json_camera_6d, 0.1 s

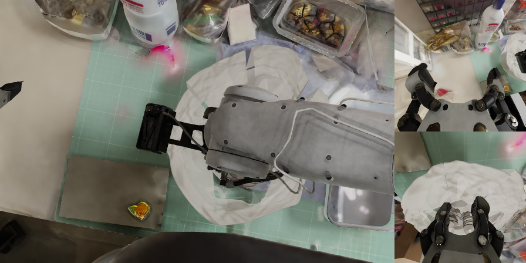R 29 10 998, -13 4 99, 23 -97 7, 48. L -290 -91 826, 35 -64 68, 90 42 -7, 120. Camera 1030, 0 -18 -98
{"right": {"position": [0.029, 0.010, 0.998], "rotation": [-0.965, -0.233, -0.118, 0.227, -0.972, 0.066], "gripper": 0.048}, "left": {"position": [-0.290, -0.091, 0.826], "rotation": [0.244, -0.642, -0.727, 0.904, 0.422, -0.070], "gripper": 0.120}}

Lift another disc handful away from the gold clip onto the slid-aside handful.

{"right": {"position": [0.046, -0.001, 0.992], "rotation": [-0.918, -0.380, -0.115, 0.377, -0.925, 0.045], "gripper": 0.042}, "left": {"position": [-0.290, -0.091, 0.826], "rotation": [0.244, -0.642, -0.727, 0.904, 0.423, -0.070], "gripper": 0.120}}
